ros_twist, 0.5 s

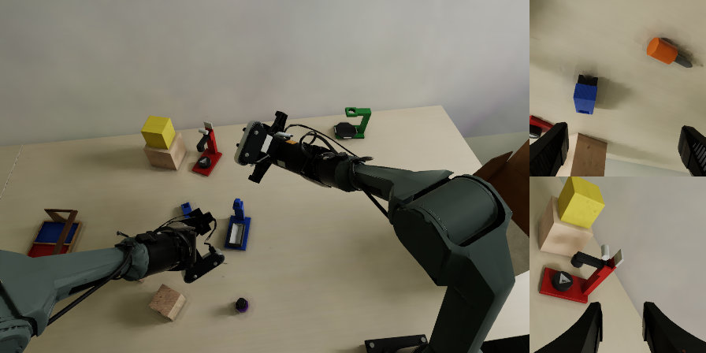R 479 -33 193, 70 60 -39, 70 -45 56, 33. L 312 138 83, 52 24 -82, -47 88 -5, 79. Camera 4 -34 723, 57 -5 -82, -9 -100 0

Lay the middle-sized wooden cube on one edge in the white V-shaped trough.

right_twist: {linear: {x: -0.056, y: 0.087, z: -0.067}, angular: {x: -0.27, y: 0.30, z: -0.05}}
right_gripper: {position: 0.034}
left_twist: {linear: {x: -0.169, y: 0.077, z: 0.063}, angular: {x: -0.33, y: 0.40, z: 0.60}}
left_gripper: {position: 0.079}
